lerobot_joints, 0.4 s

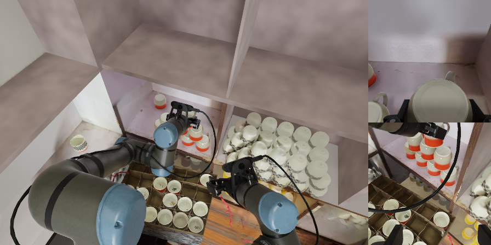R joints -41 -75 -131 -20 83 8, 454 -40 273, 56 43 -71, 61 -80 0, 87. L joints -90 -113 -111 8 89 1, 721 163 201, 81 -4 -58, -4 -100 0, 68. Camera 80 -20 1002, 59 19 -78, 30 -95 0
{"right_j1.pos": -41.2, "right_j2.pos": -75.5, "right_j3.pos": -131.3, "right_j4.pos": -20.4, "right_j5.pos": 82.8, "right_j6.pos": 8.3, "right_grip.pos": 100, "left_j1.pos": -90.4, "left_j2.pos": -113.0, "left_j3.pos": -111.3, "left_j4.pos": 7.6, "left_j5.pos": 89.1, "left_j6.pos": 1.0, "left_grip.pos": 78}

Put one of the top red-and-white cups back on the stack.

{"right_j1.pos": -41.2, "right_j2.pos": -75.5, "right_j3.pos": -131.3, "right_j4.pos": -20.4, "right_j5.pos": 82.8, "right_j6.pos": 8.3, "right_grip.pos": 100, "left_j1.pos": -90.6, "left_j2.pos": -115.1, "left_j3.pos": -110.5, "left_j4.pos": 8.9, "left_j5.pos": 89.2, "left_j6.pos": 0.9, "left_grip.pos": 50}
